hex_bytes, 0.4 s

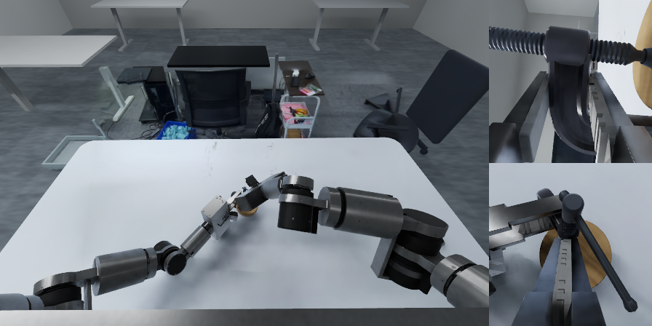R 14 588 399, -34 82 46, 81 0 59, 0. L -21 635 426, 60 0 80, 5 100 -3, 19. Base. Camera 735, 0 74 68, 100 0 0

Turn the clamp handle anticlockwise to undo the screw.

8CB9D58DC7CE7D7827FFF7F28047FA80A8017E9FFF800800800
